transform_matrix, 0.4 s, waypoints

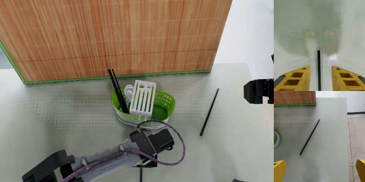R 275 -358 315, 49 -2 -87, -1 -100 1, 93. L 145 0 31, 1 -2 -100, -10 -99 2, 25. Camera 32 22 849, 44 -2 -90, -5 -100 -1
right matrix: 0.873 -0.014 0.488 0.275 -0.006 -1.000 -0.018 -0.358 0.488 0.013 -0.873 0.315; gripper: 0.093
left matrix: 0.995 -0.104 0.009 0.145 -0.104 -0.994 -0.023 0.000 0.011 0.022 -1.000 0.031; gripper: 0.025

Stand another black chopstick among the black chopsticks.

left matrix: 0.995 -0.096 0.007 0.143 -0.095 -0.995 -0.019 0.003 0.009 0.018 -1.000 0.010; gripper: 0.026
